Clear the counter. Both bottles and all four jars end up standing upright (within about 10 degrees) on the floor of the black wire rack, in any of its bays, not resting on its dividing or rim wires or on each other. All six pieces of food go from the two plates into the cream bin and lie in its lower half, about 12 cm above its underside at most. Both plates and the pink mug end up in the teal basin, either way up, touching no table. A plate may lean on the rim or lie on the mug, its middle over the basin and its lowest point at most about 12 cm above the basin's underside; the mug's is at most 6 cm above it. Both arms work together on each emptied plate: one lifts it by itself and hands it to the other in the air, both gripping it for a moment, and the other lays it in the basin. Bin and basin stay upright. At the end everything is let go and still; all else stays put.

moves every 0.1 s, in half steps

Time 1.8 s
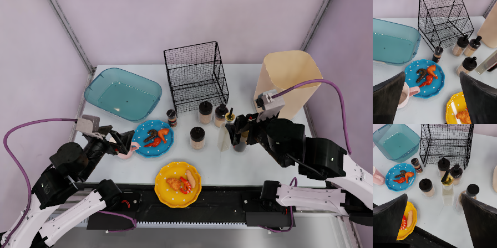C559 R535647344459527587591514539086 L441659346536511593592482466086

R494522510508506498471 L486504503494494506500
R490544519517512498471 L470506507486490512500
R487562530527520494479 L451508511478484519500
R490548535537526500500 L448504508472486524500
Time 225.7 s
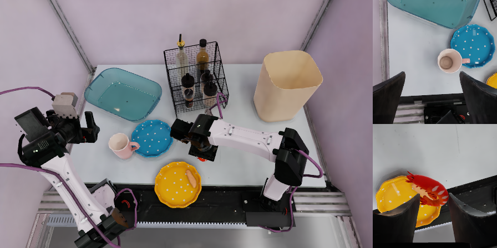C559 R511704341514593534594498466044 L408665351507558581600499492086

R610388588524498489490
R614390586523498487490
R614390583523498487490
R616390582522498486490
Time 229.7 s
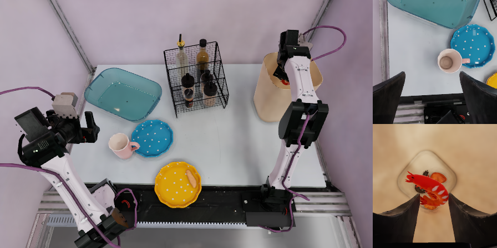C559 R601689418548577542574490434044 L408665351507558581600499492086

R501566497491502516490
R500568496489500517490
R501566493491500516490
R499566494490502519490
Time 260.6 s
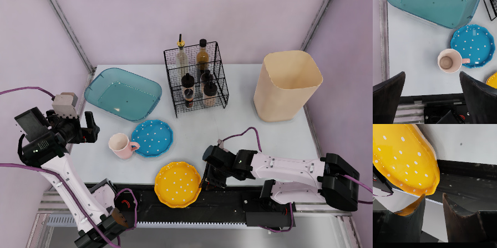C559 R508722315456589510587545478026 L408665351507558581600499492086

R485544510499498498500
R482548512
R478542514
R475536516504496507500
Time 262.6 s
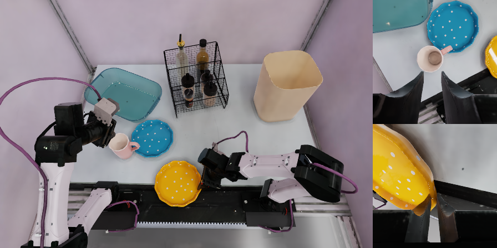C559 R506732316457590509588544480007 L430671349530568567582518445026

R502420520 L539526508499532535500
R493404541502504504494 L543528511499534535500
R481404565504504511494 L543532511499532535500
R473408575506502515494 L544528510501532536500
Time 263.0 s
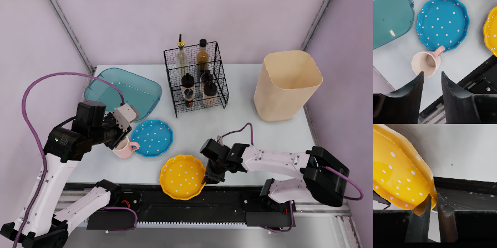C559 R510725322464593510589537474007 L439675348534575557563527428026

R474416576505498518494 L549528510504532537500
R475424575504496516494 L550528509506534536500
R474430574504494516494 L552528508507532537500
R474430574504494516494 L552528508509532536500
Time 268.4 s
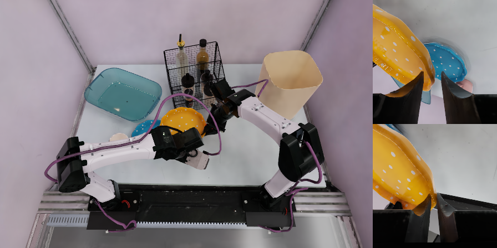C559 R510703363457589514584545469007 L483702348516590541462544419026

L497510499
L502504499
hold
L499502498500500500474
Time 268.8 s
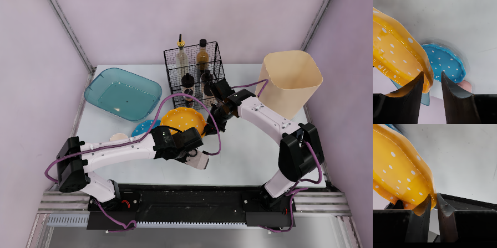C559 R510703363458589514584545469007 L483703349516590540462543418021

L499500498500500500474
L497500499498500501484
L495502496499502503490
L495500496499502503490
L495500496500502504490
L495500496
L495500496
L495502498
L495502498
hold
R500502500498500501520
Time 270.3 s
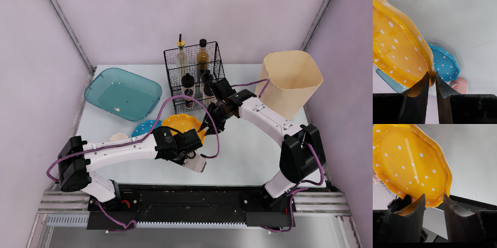C559 R508701364454587517582549472026 L480706346511593534459536416008

R512520493492502490500 L520476519511496487492
R514520492492502490500 L520474519513496486492
R527494487492502490500 L519476517511496487492
R539466483492502490500 L516476516510496490492
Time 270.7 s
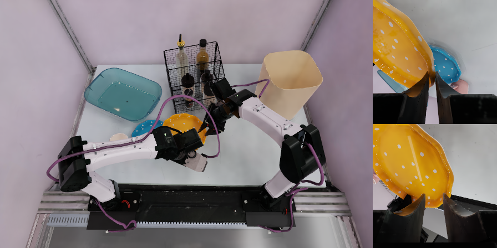C559 R509701363455588515583548470026 L482706347513593535460538417008

R535464485493502492500 L510478515510496492492
R537444489 L506480511508496493492
R540438482 L505482509506496494492
R534452483 L487470521504498495492
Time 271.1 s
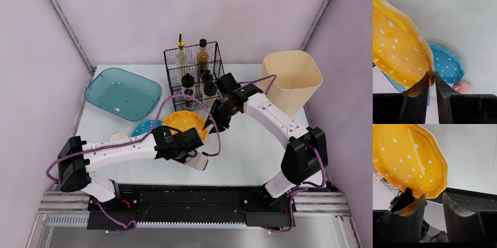C559 R512695363456589514583546467026 L482705348514591538461541417008

R526468486 L469460535
R516488484500494496500 L446452534502492499492
R512498489498494496500 L425452530501486502492
R510496492 L416464517498480505492
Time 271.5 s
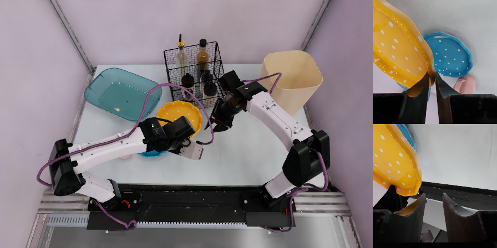C559 R515692362457589514583545467026 L476696354517589543469546417008

R509496495 L408474512497476506492
R505494497 L407482522497470506492
R504494500 L406488532497466506492
R478510501502500499500 L412496544495464507492
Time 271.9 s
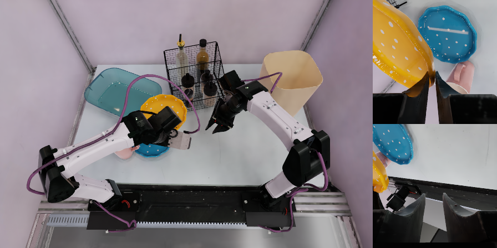C559 R516692361458590513584544469026 L463691359510588546482547414008

R454530503500502500500 L419502552494464506492
R431548504499506498500 L429508558494466506492
R415566508497508499500 L434514562491470505492
R413582512495512496500 L442524564489472506492
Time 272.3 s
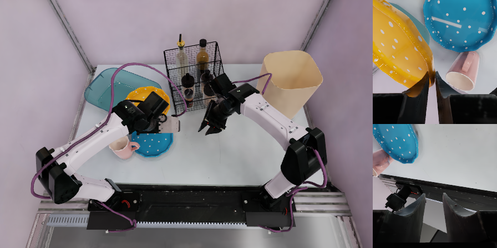C559 R507694360457589513584545471026 L451690368500588547501547412008

R416588514495516496500 L446528568489476506492
R416584514498518496500 L452530570490478503492
R416582514500518500500 L456528574492480502492
R416582514500518500500 L458528578495480498492
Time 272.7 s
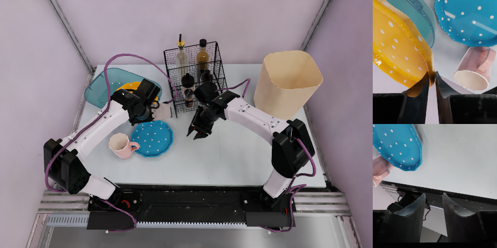C559 R496704360458590514584544468026 L441692378490589545514546412008

R415584512500518500500 L459530580495480498492
R414584511500518500500 L459532580496482497492
R415584508502518499500 L459532580496482497492
R418580509503518501500 L459532580496482497492
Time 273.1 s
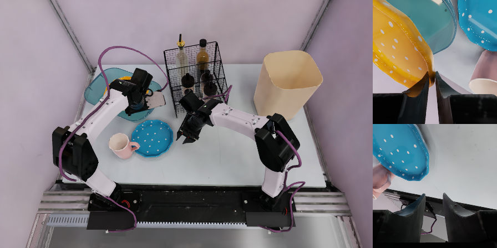C559 R484714360459590515583543465026 L433694390484589543526546415008

R419576510504518503500 L458532581496482497492
R441554512505516504500 L458534581498482496492
R459534513505514504500 L454536578498482496492
R475516514505512504500 L453538576498482496492
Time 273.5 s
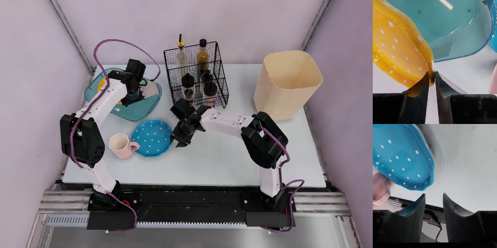C559 R478720360460590516581544462026 L426697402479589541536546419008

R483512511504510503500 L450536575498480496492
R486514508503508501500 L450540575498480496492
R487516505502508499500 L448542572498480496492
R489516504 L458564555498484496492
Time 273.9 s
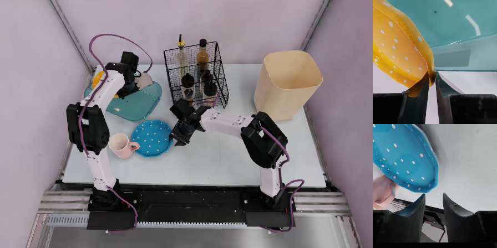C559 R476721362459589519580545460026 L418700413475588540545547424008

R493516499 L468584538498488496492
R497508499 L484602520496492497492
L496614509495496496492
L498598501494498497492
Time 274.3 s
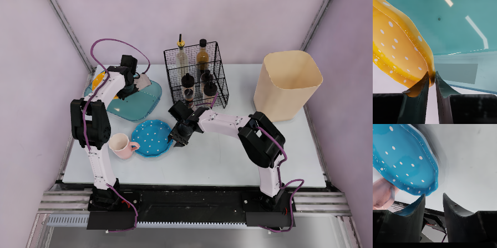C559 R476722362460590520579544458026 L415710417474588539547547426008

L499596498494498497492
L498584501
L498582501
L498576496
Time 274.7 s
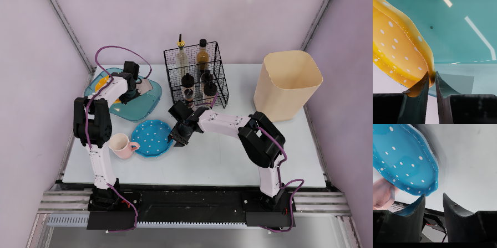C559 R476722362460590520579544458026 L415717418474588540547547426008

L496574493494498497492
L496566493494498497492
L496564493494498497492
L496562489494498497492
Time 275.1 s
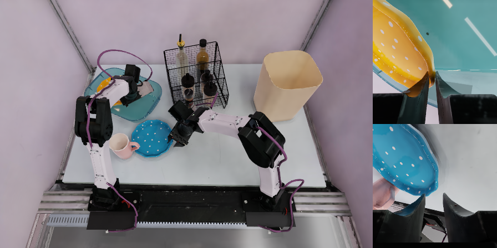C559 R476722362460590520579544458026 L415722418474588540547548426008

L495562487494498497492
L494562485492498498492
L495562487492498498492
L495556487492498498492
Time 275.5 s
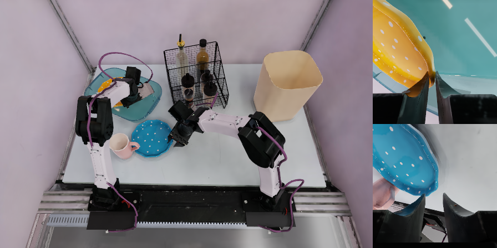C559 R476722362460590520579544458026 L415725418474588541548548426008

L494550485492498498492
L496544484492498498492
L496542484492498498492
L496542484492498498492
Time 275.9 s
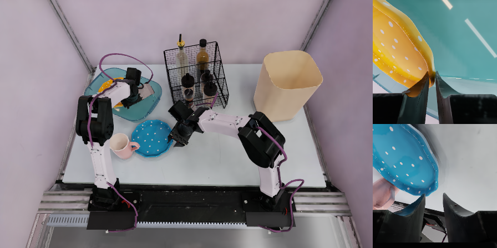C559 R476722362460590520579544458026 L415727418474588541548548426008

L495540482490498499492
L495528487492500498492
L499512494
hold
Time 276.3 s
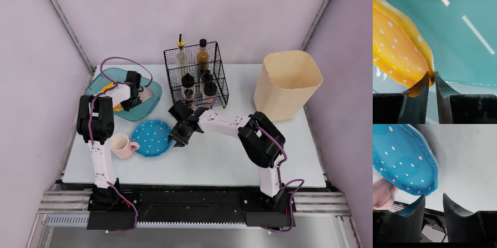C559 R476722362460590520579544458026 L414731417473589537549546426008

L505500497
L505500497
L505500497
L505500497
L505500497
L505500497
L505500497
L505500497
L503500496
R494514506 L503500496
R490530510 L503500496
R484544516501498502500 L503500496
R479558521 L503500496
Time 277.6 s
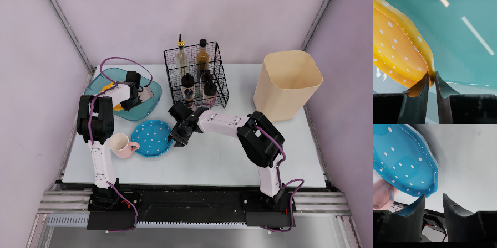C559 R475724362460590519580544459026 L414731417474589538549546426008

R478566522 L503500496
R479564523501498502500
R483544519
R486526517
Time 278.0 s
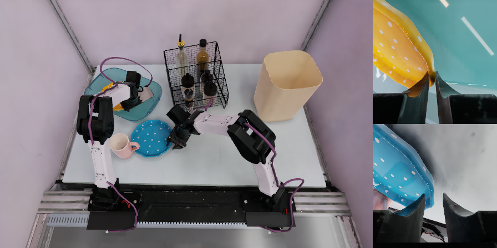C559 R473731363461590518580543459026 L414731417475589538549545426008

R490514515
R492512514
R493512513 L501500497498500501519
R495512512 L501498497498500501519
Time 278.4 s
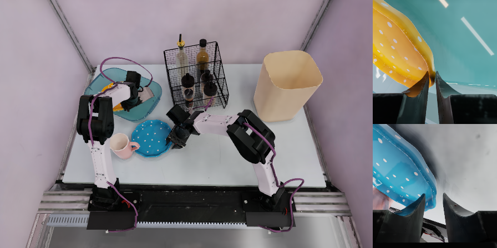C559 R473732364460590519580544460026 L414731417475589538549545425016

R496512509 L499498498500500500517
R497510506
R497504504 L499506498
L500510496
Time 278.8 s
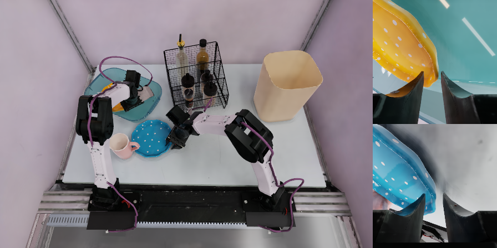C559 R472733364460590519580544460026 L414729417475589539548546425025

L500510496
L505482488
L511454478
L512446477
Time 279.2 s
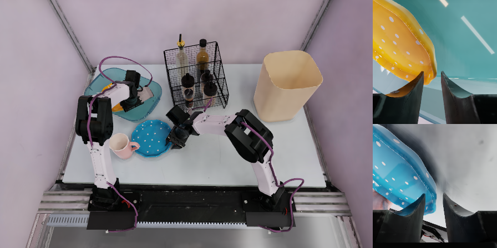C559 R472733364459589519580545460026 L414728415475590537548545424025

R501498502500500500474 L509420484
R501498502500500500474 L508408493
R501498502500500500485 L504400498
R501498502500500500495 L502416499
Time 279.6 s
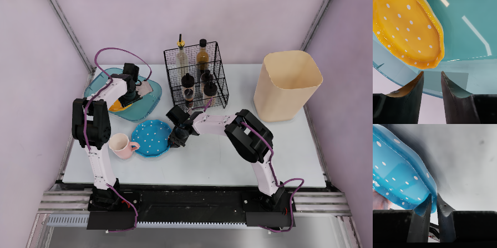C559 R472733364459589519580545460006 L415716415475589538548545425025

R501498502500500500495 L510418485498498501500
R501498502500500500495 L518420474496500502500
L519426473
L532436459498506501500
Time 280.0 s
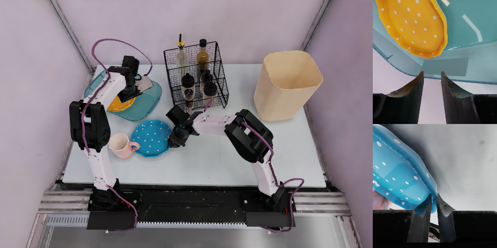C559 R472733364459589519580545460006 L418706412476590537546544423025

L541452446496510502500
R511478483 L550466434496514502500
R522456465 L553480427493516504500
R524454461 L538492445493512504500
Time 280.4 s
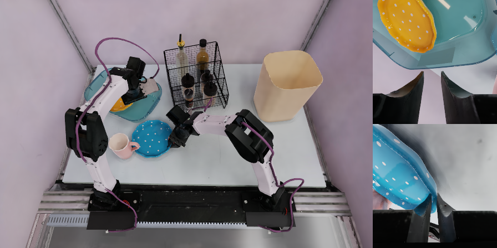C559 R473733363460590518580544460006 L427699404480590539538544419025

R542436452499504498495 L535494447495510503500
R547422453500508500495 L538494445495512503500
R533428464502508504495 L527496453496508502500
R537424484505504509495 L536488450498510501500
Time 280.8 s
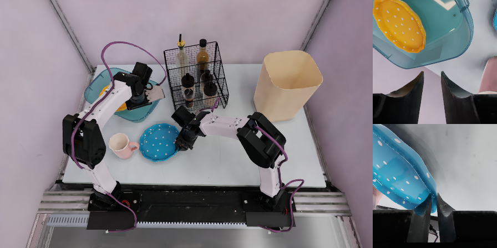C559 R482728358467593516583537458006 L433698396482590539530543415025

R540424503506500515495 L541488446498512501500
R554418511507494517495 L549492432496516502500
R565410519508490518495 L552490425496518502500
R562406521511486519495 L552488425496518502500
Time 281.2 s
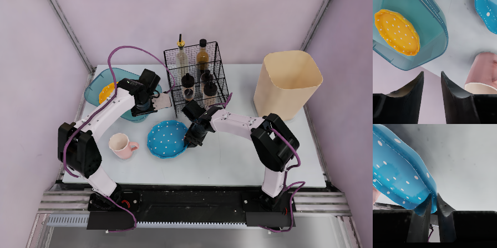C559 R493722360468593516583536457006 L441695387487590541520543412025

R558408514509482520495 L549488427496518502500
R555412504507480517495 L546490426496518502500
R556416499504480516495 L545492425496518502500
R554414498504480516495 L543492424496518502500
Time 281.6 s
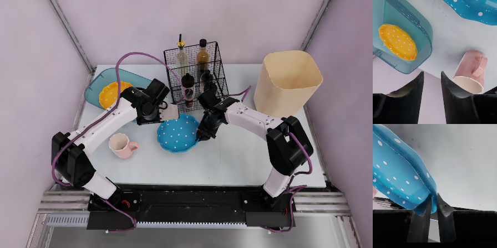C559 R506715363467593515585536461006 L451692376494590542508543410025

R547408499505480518495 L543492424497516504500
R521414500507482521495 L543494424497516504500
R496426497510486522495 L543496424497518504500
R477440492508488523495 L542498427499518503500
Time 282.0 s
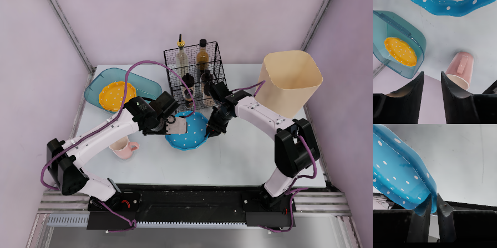C559 R513710364467594513587535465006 L460690364500590543495543410025

R471448489507490521495 L543500428499518503500
R471450493507492521495 L546502431501518502500
R470450496508494523495 L549506436501518502500
R472452499507496521495 L531510458499510503500
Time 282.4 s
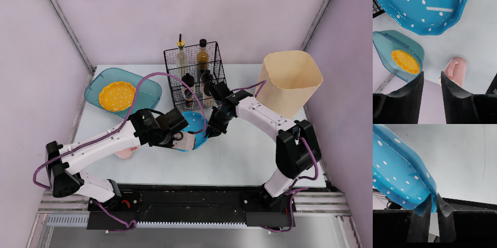C559 R513707363464592512586538467006 L469689352508590543481543412025

R476462502507496517495 L529512466501508502500
R481478503504498511495 L528514473501506502500
R489496504 L533516473503508501500
R495506503 L530514479503506501500
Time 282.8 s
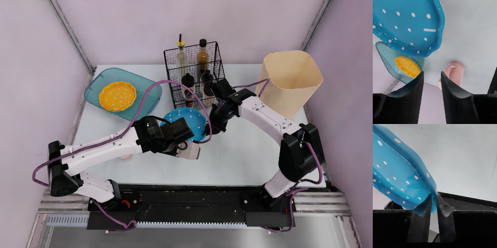C559 R510703363458590514584544469006 L473690347511590542475543413025

R497508504 L525516488503504501500
R497508504 L524518494504502500500
R499508503 L527518494504502500500
R500508500 L525518495503502501500
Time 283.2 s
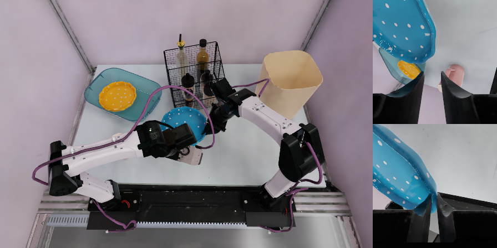C559 R510702364457589515584545469006 L476691345513590542472544415025

R502510499 L528516496502502499500
R502510499 L524518498
R502510499 L526520497503502501500
R502510499 L523520496
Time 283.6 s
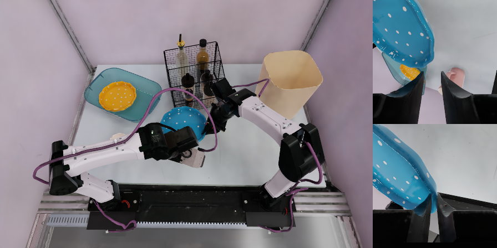C559 R510702364457589515584546470006 L479691344516589542470545416025

R502510499 L518518499
R501510497 L511516503
R501508497 L508516507
R502506499 L507514505
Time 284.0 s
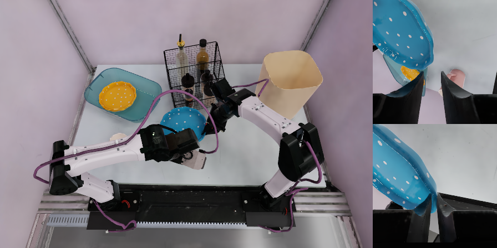C559 R510703364457589514584545469006 L480692343516589543469546417025

R504506498 L507514505
R504504498 L506512503
R504504498 L504508503
hold
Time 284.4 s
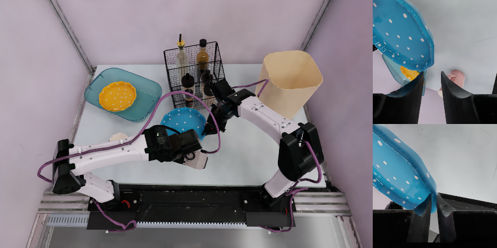C559 R510703363457589514584545469006 L480693344515589543470546416025

hold
hold
hold
L506514506
L509530511501502497500
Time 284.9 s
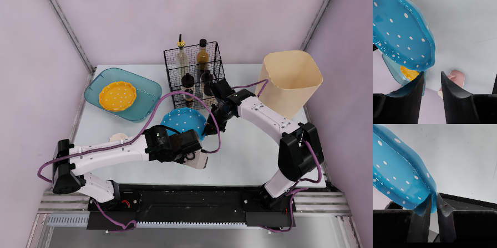C559 R510704363457589514584545469006 L481694344515589544470546416025

L509528511
L512530514
L517522518502504495500
L517524518502506495500
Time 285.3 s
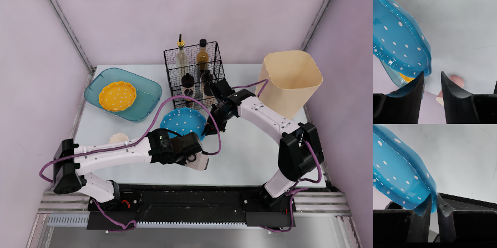C559 R510704363458589514584545469006 L482699345516588544471547417025

L511520517
L512514514501506497500
L512512514
L509516513
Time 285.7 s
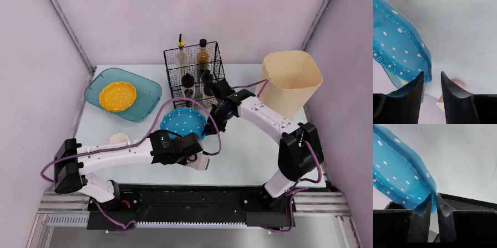C559 R510704363458590514584544469006 L483702346517588545471548417025

L508518514
L509518513
L509514511499504498500
L507508508
